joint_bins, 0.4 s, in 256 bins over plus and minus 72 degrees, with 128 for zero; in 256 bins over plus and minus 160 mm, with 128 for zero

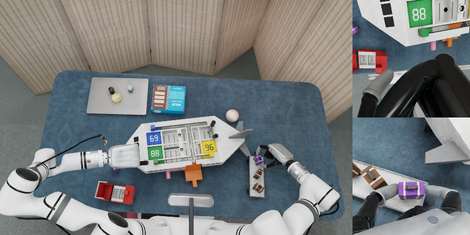R joints 32 -87 -33 -42 -84 78 58, 341 -327 73, -16 70 -69, 97 25 3, 37, tips 2 95 126, -7 128 147, -14 80 85, -30 80 74, -46 82 67. L joints -35 -43 -5 -91 145 80 -5, 255 199 279, -3 -26 -97, 3 -97 26, 53, tips 10 88 132, 27 135 147, 22 86 74, 40 82 70, 57 84 61. Camera -16 50 1337, 40 0 -92, 3 -100 1

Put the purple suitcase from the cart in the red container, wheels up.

133 148 132 83 126 151 77 0 128 128 128 128 128 128 128 128 128 128 128 128 128 128 128 107 128 134 130 121 114 83 157 128 128 128 128 128 128 128 128 128 128 128 128 128 128 128
